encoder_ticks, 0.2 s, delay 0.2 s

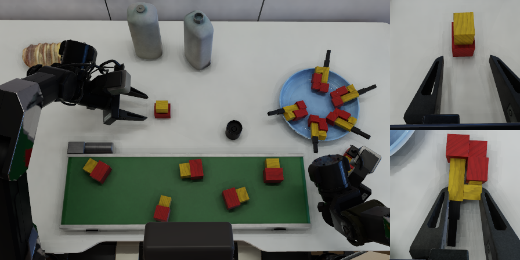R joints 19 87 -10 -15 -37 47, 220 -356 15, 59 -41 -70, -58 -82 -1, 32. L joints -14 127 -78 22 -55 67, 367 113 44, 1 -84 -54, -100 -1 0, 52. Camera 1 2 865, 35 -2 -94, 0 -100 2
2270,3036,1934,1880,1632,2580,32,1892,3490,1162,2301,1421,2808,52

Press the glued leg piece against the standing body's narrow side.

2287,2962,1787,2122,1635,2560,0,1892,3490,1162,2301,1421,2808,52
